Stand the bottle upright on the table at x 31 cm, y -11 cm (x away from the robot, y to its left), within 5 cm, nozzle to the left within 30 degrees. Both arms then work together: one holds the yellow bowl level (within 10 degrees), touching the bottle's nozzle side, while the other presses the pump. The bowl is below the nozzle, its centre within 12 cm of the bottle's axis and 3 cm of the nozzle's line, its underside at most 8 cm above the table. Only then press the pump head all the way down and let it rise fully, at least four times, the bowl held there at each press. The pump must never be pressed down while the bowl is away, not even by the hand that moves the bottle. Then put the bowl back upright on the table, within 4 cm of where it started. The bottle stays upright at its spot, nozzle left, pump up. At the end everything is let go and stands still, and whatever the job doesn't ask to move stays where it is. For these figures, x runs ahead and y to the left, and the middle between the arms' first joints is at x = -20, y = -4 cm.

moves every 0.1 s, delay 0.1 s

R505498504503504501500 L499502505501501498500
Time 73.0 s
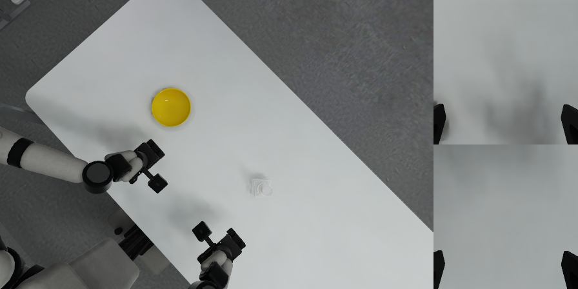C586 R502709182499600498576502565089e500620108 L442709250500600499425499434089e366621257

R510497509507507501500 L497504510503503495500
R514496512510511502500 L494507519505504492490
R513497511510513504500 L491509522506505491490
R516496513511513504500e499494498 L489510524506505490488e485482488
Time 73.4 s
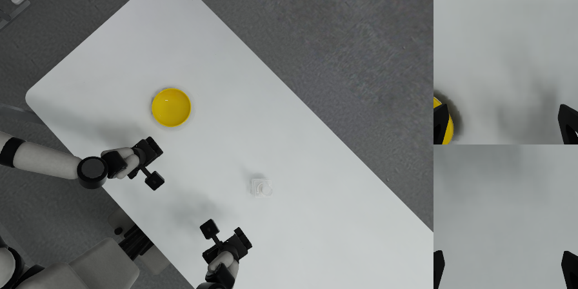C586 R507707187499600510583496556089e500620106 L442710254509600503422509438081e362619256

R517497513511513504500e498492499 L489510525507505490494e487482488
R520493514512514502500 L490506530508504490490
R522490518513514501500 L495503530508505489493
R520496513511514503500 L490508526507505490490
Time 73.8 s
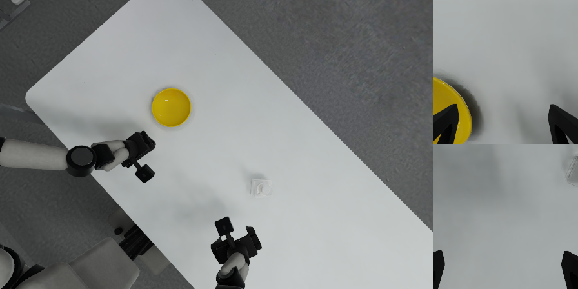C586 R514704193498596528592491538089e499619105 L440713262525596510419526447067e357614252

R517500511511514504500 L488511525506505490493
R517500513512514504500 L489510524506505490489
R519501514512514503500 L488510524506505491493
R519505513511514504495 L490509524507506490490
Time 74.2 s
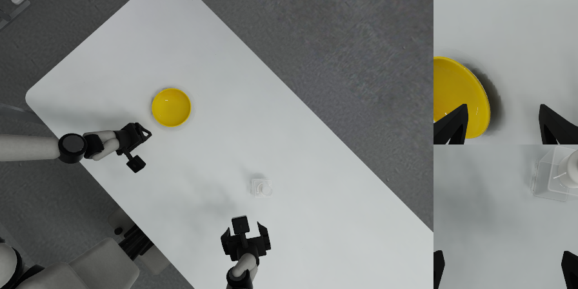C586 R521703199501590544598490518089e500621105 L437716272541590515421543457052e354613250

R518506514511514504495 L490509525507505490493
R518508515512514503493 L489510524506505490490
R514510516512512504500 L490509522506505491493
R508509510507508503500 L493506514504503494500
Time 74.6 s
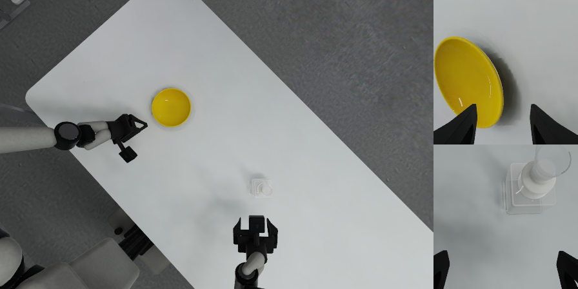C586 R529705204508582557600492497081e501625105 L434719282555581519426558468039e353615250

R508506508506507502495 L497505509502503495493
R509504511507507502495 L499504509502504494494
R509506509506507502500 L497505510503503495500
R506506507505506502500 L495505508503502497500
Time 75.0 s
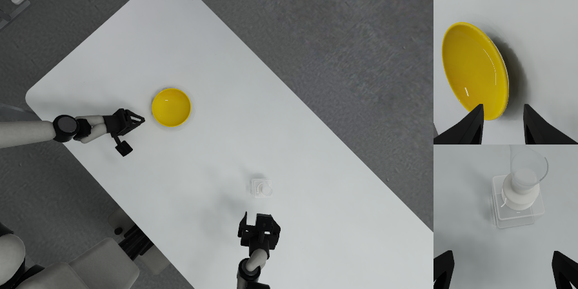C586 R533708207513576563599495486075e502630106 L433721287563575521430566474030e354618252

R504503506504504502500 L498504504501502497500
R505502505504503502500 L500502504501502497500
R505501506504504501500 L499502504
R504503505503504501500 L499502504501502498500
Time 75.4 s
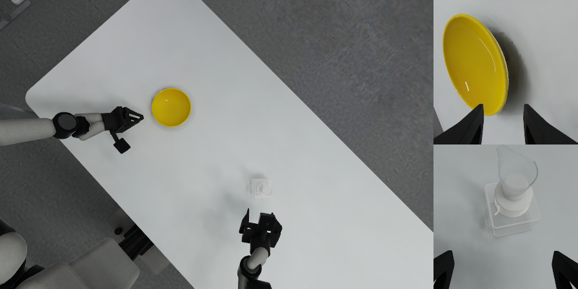C586 R535709209515574566598497482075e502632106 L432722289565573521431568476030e355619252

R503503505503503502500e501502504 L499502504501502497500
R505502505503503502500e501502504 L498503504
R504500504502503501500 L498503502501501499500
R503497505
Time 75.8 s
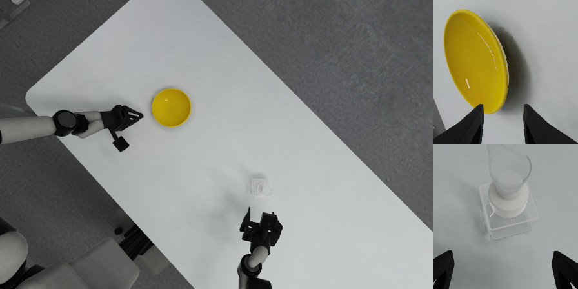C586 R536711209516572567597499478075e502633107 L432722290567571521432570478030e355620253

R502498504
R501498503
R502498503
R502498503
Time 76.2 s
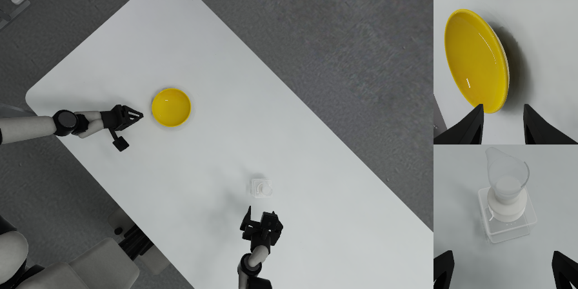C586 R536710210516572568597499477075e502633107 L432722291568571521432571479030e355621253

R501499502
hold
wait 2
R504503512 L506509506
R508507524 L512518512
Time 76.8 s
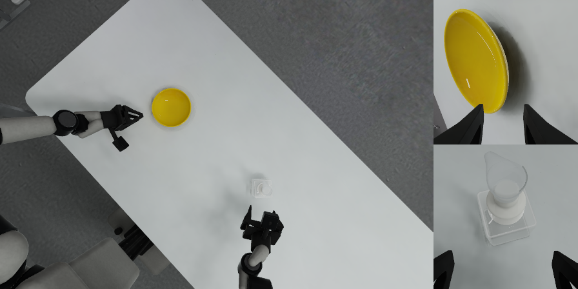C586 R537710211517571568597500476075e503635109 L432723291568571521433571479030e356622253

R506514531 L519525510
R504520531 L523528505
R503518524 L519524502
R500517517 L514519501
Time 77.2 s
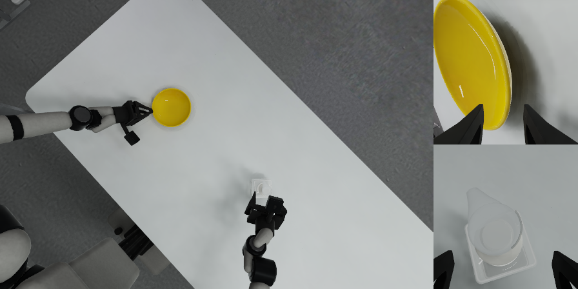C586 R541715222518570569597501475075e505643117 L439731296569569521434572480030e361631257

R501516513 L511517502
R501511507499498499460 L506511501499500501470
R499505502499498499460 L503505497499500501470
R500502499499499498460 L499503498499500502485
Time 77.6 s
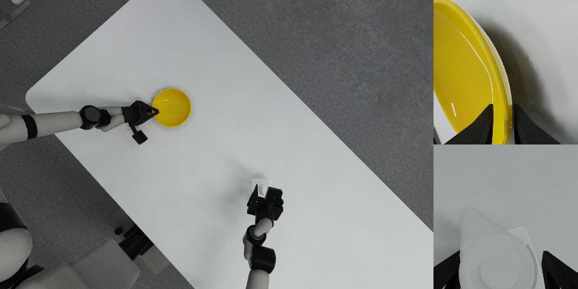C586 R541720227517570569597501475051e505649122 L443736297569569521434572480011e364637258

R500503498499499498460 L499502499499500501495
R500503498499499499460 L499501500500500501495
R500503498499499499460 L500501500500500501495
R500493498 L500491500
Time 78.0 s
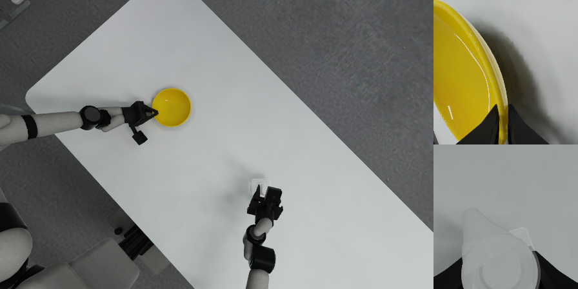C586 R541720227516570569597501476043e505648122 L443736297569570520433572479006e364636258

R499483498 L500482499
R495485503500497500490 L509477494
R493488510501495500490 L519478489
R489490515502493500490 L526482481e496495499
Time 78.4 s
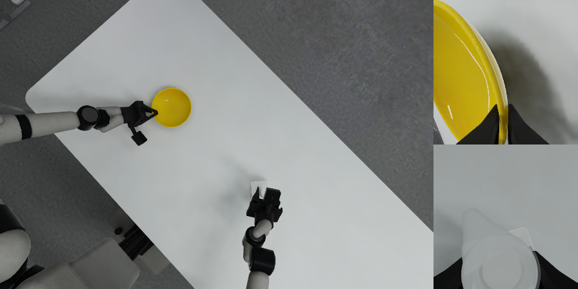C586 R540718226515572567598499478043e505647121 L445731295568571521432571480006e362633257

R487492517502491500490 L528485479e498499500
R487492517502491500490 L525487481
R489491517502491499490 L524492480
R489492517501491499490 L528494478
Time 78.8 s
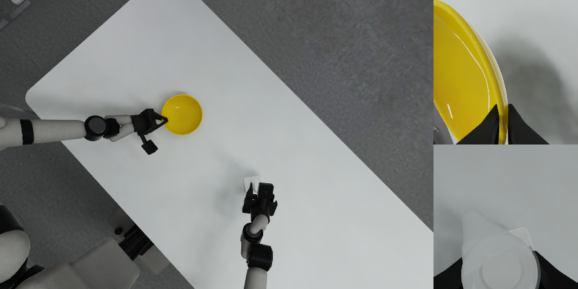C586 R534718230506572569599501490043e505647123 L455725287567571521432571479006e362632258

R488492517501491499490 L534494475
R493491513502495499490 L520496485
R493492512502495499490 L519497485
R491492514501492499490 L523498483
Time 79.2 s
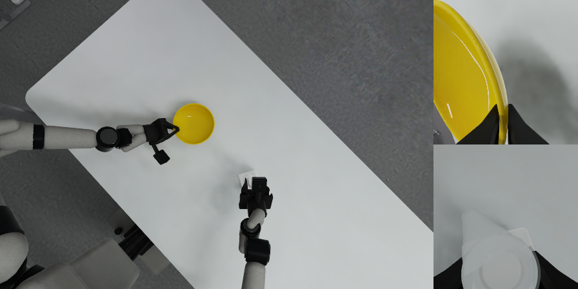C586 R530718234500572569600501499043e506648126 L465724279568571520433571479006e366636258

R487491518502490499490 L532496474
R493490514502494499490 L523495480
R494491512502495499490 L519496486
R493493512502494499490 L519498487
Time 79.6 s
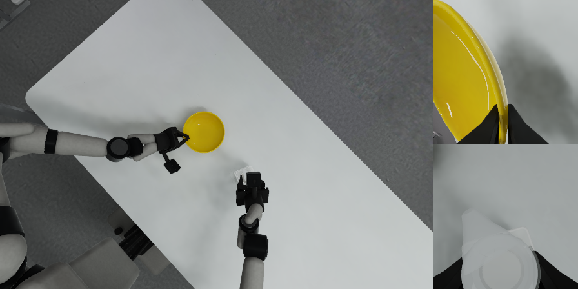C586 R525718238493572569600501509043e506648128 L474723272568571520433571479006e370640259

R491492513502494500490 L523497482
R493491513502495500490 L520497483
R496491510502496499490 L513497490
R498492508502497499490 L510497492
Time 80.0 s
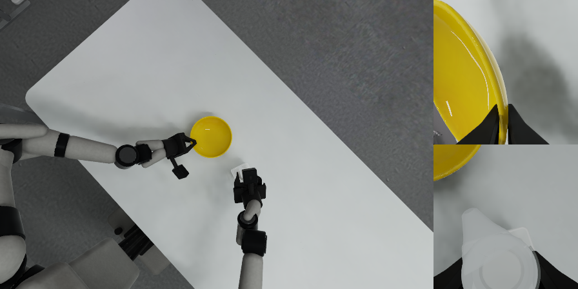C586 R522718241488572568599502515043e506649130 L481723267568571520432571479006e374643260

R498493508502497499490 L509497493
R497492508502497499490 L510497492
R497491508502498499490 L508497493
R498491507 L506498495
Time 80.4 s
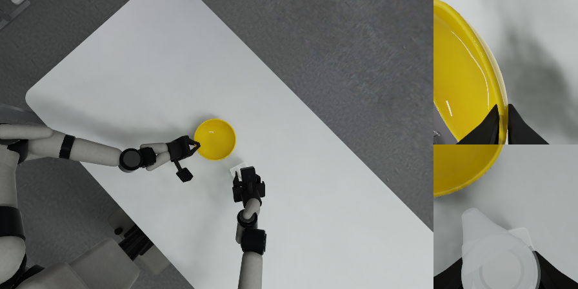C586 R521718241487572568598502518043e506649131 L485723264568571520433571479006e377645260

R499492507502498499490 L505498496
R499492507502498499490 L506498496
R499491507502498499490 L505498496
R499491507502498499490 L505498496
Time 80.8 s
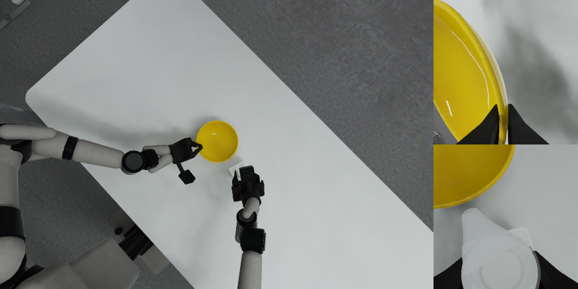C586 R521718242486572568598501519043e506649132 L486723263568571520433571479006e378646260

R500492506 L502499498
R500492506 L502499499
R500492506
R500492506
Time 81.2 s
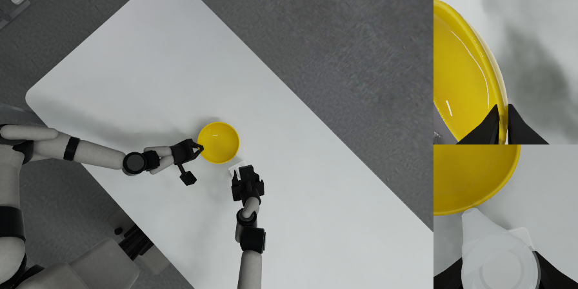C586 R520718242486572568598501520043e506649132 L487723262568571520433571479006e379646260

R500494504
R501497502
hold
hold
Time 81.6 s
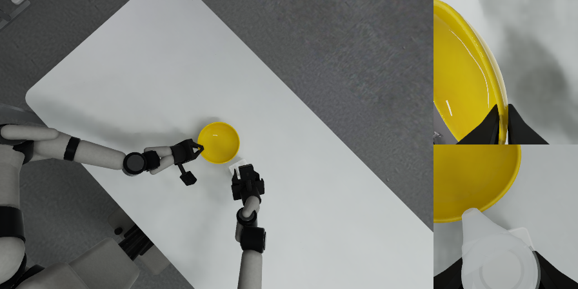C586 R520716244485571569598500520043e506648132 L487722262568571520432571479006e379646260

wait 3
R500507500
R500515500
R498516499
R496514498
R497508498499500501520
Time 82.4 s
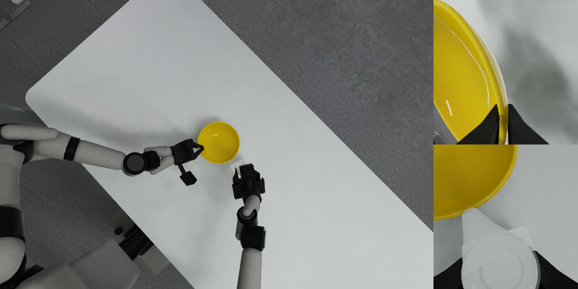C586 R521719244486571569598499520043e506650133 L487722262568571520432571479006e379646260

R497507498499500501520
R497506497499500501518
R498506496
R499506496
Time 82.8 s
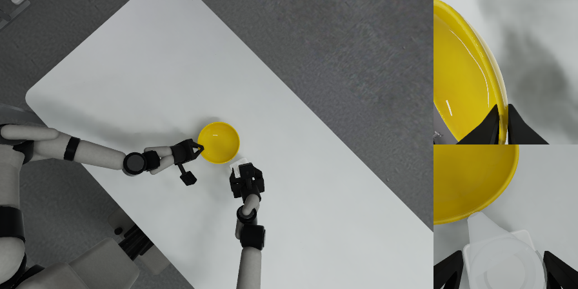C586 R521719245486570570598499521061e506650133 L487722262568571520432571479006e379646260

R499507496
R499506496
R501495487
R504483478
R506467473499503500500
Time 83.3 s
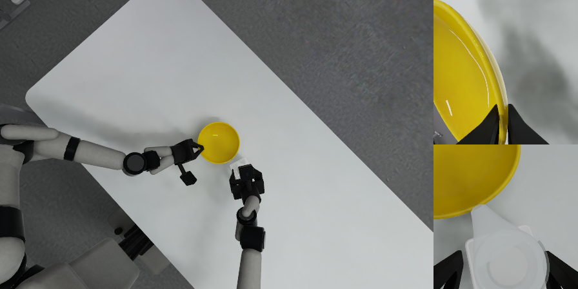C586 R521718242486571569598499521061e506649131 L487722262568571520432571479006e379646260

R505455474499505501500
R502456487501506501489
R501465494500507500489
R498482498500504501495
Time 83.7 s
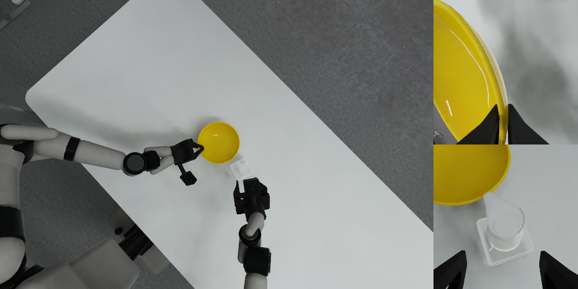C586 R523704234491571570599499515052e507638122 L487722262568571520432571479006e379646260

R496491501
R498498500
R498499500
R497499500
R497499500
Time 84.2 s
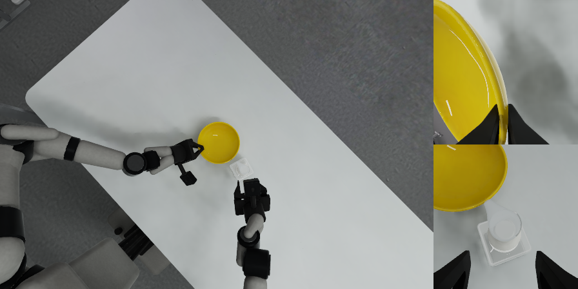C586 R522700234492571570599499513049e507636122 L487722262568571520432571479006e379646260

hold
hold
hold
R500500506500500500460 L506501493
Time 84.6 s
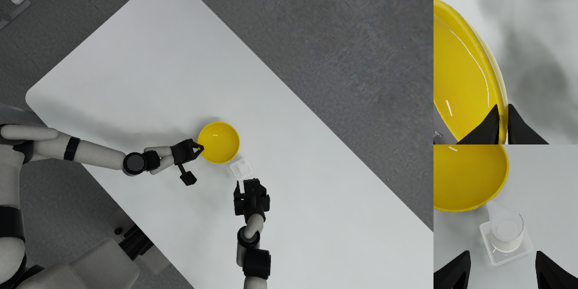C586 R522700234491571570599500513049e507637122 L487722262568571520432571479006e379646260

R501501512500500500460 L512503486
R502502519500500500476 L513503483
R504500522 L509503487
R503500518 L505504493
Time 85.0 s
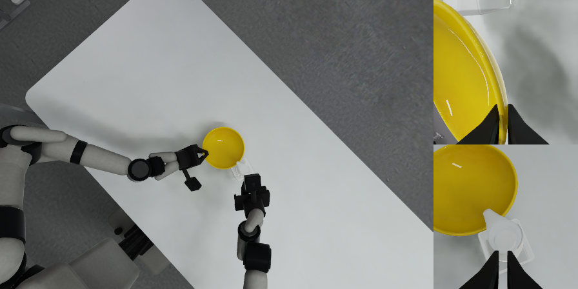C586 R523702240491571570599502511009e507639126 L492722256569570520433571480006e382649259

R502502513 L504503494
R503505507 L503502494
R503506503 L503502494
R500516501 L502502496
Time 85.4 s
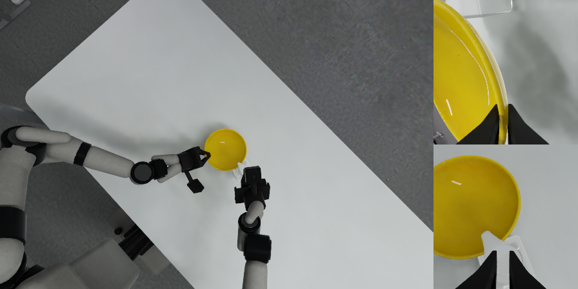C586 R523702243491571570599501512009e507641129 L493722255568570521433571480006e384650259

R497527499 L501502496
R496527499 L500502497
R496522499 L500502497
R496514499 L500502497
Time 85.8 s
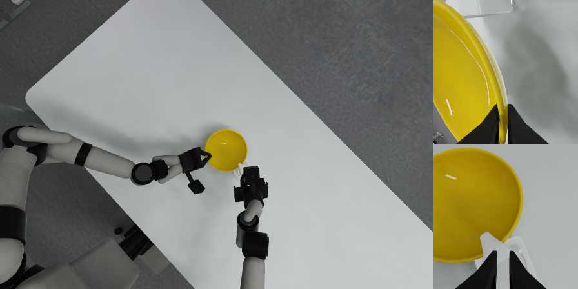C586 R523708243491570571599500512009e507644130 L494722255568570521433571480006e384650259

R496510498 L500502497
R496508498 L500502497
R496507499 L500502498
R498497500 L500501498
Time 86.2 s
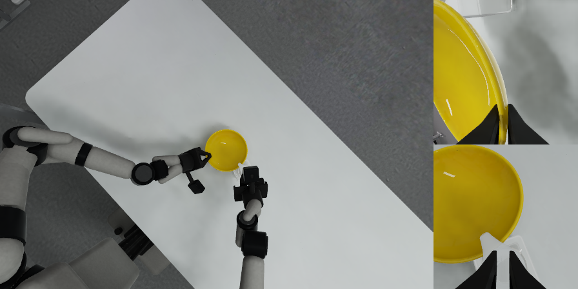C586 R523709243492570571599500512009e507644130 L494723255568570521433571480006e384650259

R499486502
R501481502
R502481503
R503490499
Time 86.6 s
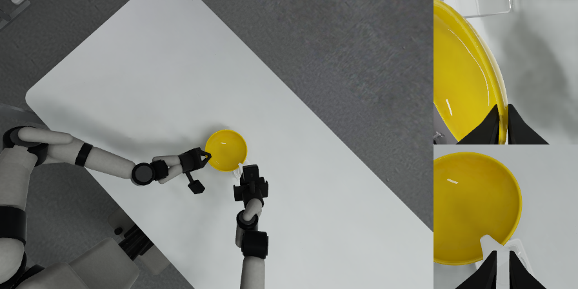C586 R523705244492571570599499512009e507643130 L494723255568570521433571480006e384651259

R505496496
R504498497
R502498500
R499508501
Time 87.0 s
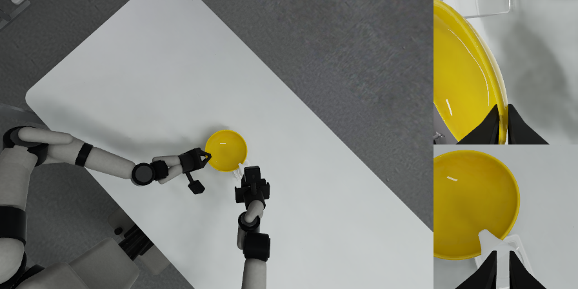C586 R523705242492572569599500512009e507642130 L494723255568570521433571480006e384651259

R497517500 L500500500
R497520499 L501500499
R496520498
R496514498
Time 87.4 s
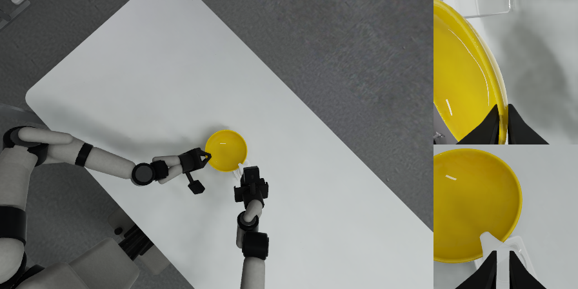C586 R523709243492570571599500512009e507644130 L494723255568570521433571480006e385651259

R497509498
R497507498
R498506498
R499496500
R501486501
